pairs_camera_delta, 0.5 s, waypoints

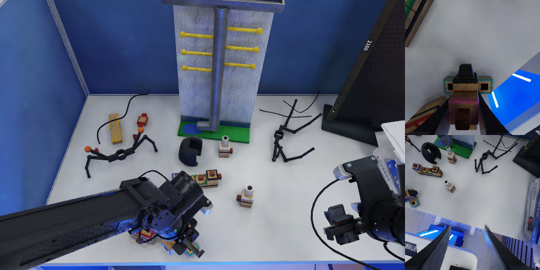R 265 145 521, -17 11 98, 96 -20 19, 57. L -54 238 662, 16 51 85, 71 54 -45, 31. Camera 703, 1 -65 -76

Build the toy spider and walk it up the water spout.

R: position x=+0 y=+0 z=+0 rotation rx=-0.5 ry=+0.5 rz=+0.0 grip=+1 | L: position x=-4 y=+18 z=+11 rotation rx=-1.9 ry=-1.2 rz=+0.9 grip=-31
